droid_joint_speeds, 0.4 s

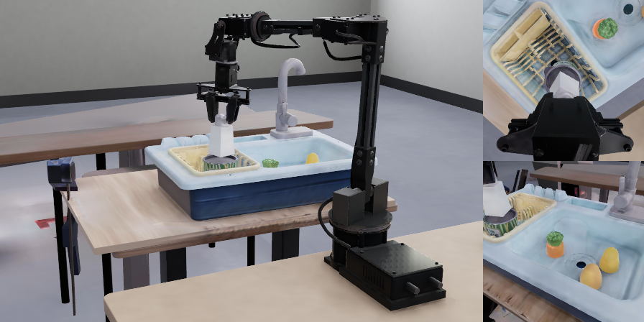R joints 21 -3 5 -1 84 63, 285 114 176, 4 3 -100, -66 -75 -5, 24. Camera -860 599 450, 87 -40 -28, -42 -91 0

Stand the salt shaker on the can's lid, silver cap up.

[0.01, 0.03, 0.01, -0.01, 0.00, 0.01, 0.66]
